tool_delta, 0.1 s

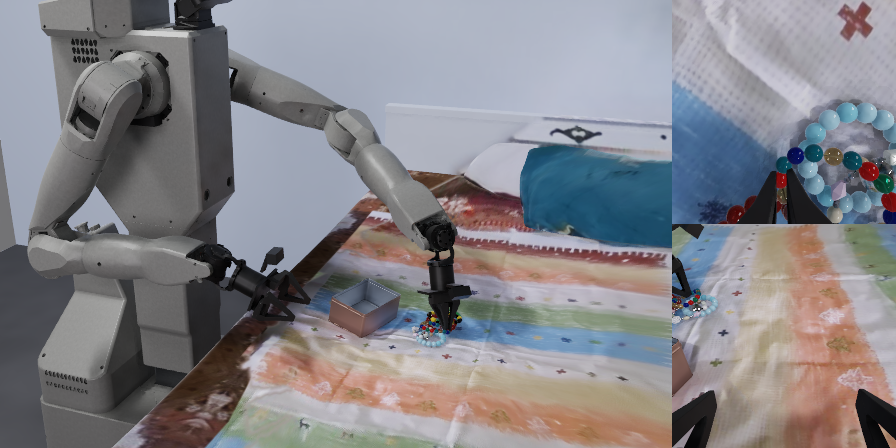R -83 751 1531, 88 36 -30, -33 1 -94, 89. L 257 852 1636, 10 94 -32, -95 -1 -31, 6. Camera 880, 0 34 94, 100 0 0

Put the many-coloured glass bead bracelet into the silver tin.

L510503459501499515494
